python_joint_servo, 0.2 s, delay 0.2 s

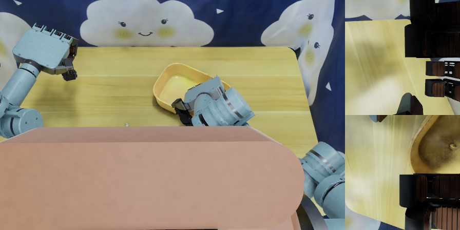R joints 139 -104 -131 -76 -16 88 13, 382 -130 62, -56 -37 -75, -81 45 38, 141, tips -77 -43 123, -123 -200 95, -99 -215 89, -14 -81 61, 5 -92 51. L joints -31 106 -117 120 -13 -88 31, 508 274 167, 2 15 -99, 100 9 4, 21, tips -72 82 101, -70 109 105, -48 122 106, -12 82 60, 8 91 52. Camera 8 -14 846, 44 -2 -90, -1 -100 1
right.servo_j([2.429, -1.809, -2.283, -1.321, -0.277, 1.539, 0.234])
right.gripper.move(0.141)
right.move_thumb(-0.077, -0.043, 0.123)
right.move_index(-0.123, -0.200, 0.095)
right.move_middle(-0.099, -0.215, 0.089)
right.move_ring(-0.014, -0.081, 0.061)
right.move_little(0.005, -0.092, 0.051)
left.servo_j([-0.546, 1.847, -2.042, 2.102, -0.231, -1.529, 0.534])
left.gripper.move(0.021)
left.move_thumb(-0.072, 0.082, 0.101)
left.move_index(-0.070, 0.109, 0.105)
left.move_middle(-0.048, 0.122, 0.106)
left.move_ring(-0.012, 0.082, 0.060)
left.move_little(0.008, 0.091, 0.052)

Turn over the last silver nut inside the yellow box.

right.servo_j([2.418, -1.802, -2.290, -1.347, -0.282, 1.547, 0.235])
right.gripper.move(0.145)
right.move_thumb(-0.077, -0.044, 0.123)
right.move_index(-0.124, -0.202, 0.094)
right.move_middle(-0.099, -0.214, 0.090)
right.move_ring(-0.014, -0.081, 0.062)
right.move_little(0.005, -0.092, 0.052)
left.move_thumb(-0.072, 0.082, 0.100)
